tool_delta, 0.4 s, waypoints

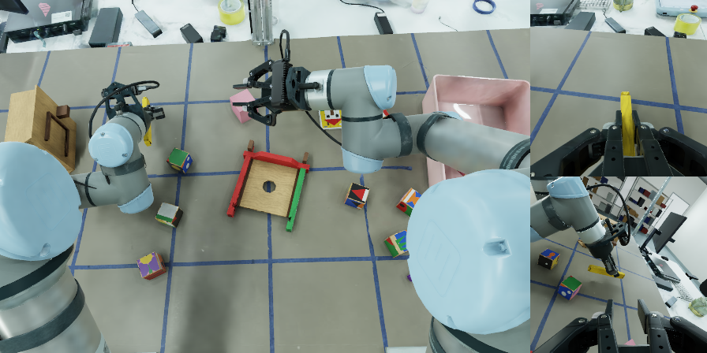R -82 586 462, -89 37 26, 5 -49 87, 35. L -361 736 539, -14 64 75, 98 0 18, 14. Camera 801, -4 91 41, 100 4 0

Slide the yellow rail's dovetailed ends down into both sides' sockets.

R500500500500500500501 L518546488480471472486
